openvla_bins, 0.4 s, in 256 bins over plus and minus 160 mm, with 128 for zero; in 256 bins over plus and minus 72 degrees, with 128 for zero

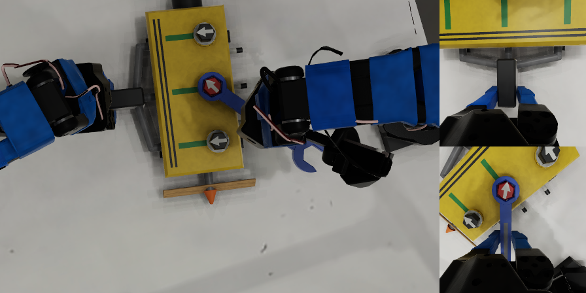R 44 -39 666, -12 3 99, 54 -84 9, 14. L -120 -43 679, 12 -10 99, 10 99 9, 20. Camera 717, 12 -3 -99

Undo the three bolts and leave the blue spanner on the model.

131 117 128 131 127 102 0 128 128 128 128 128 128 0
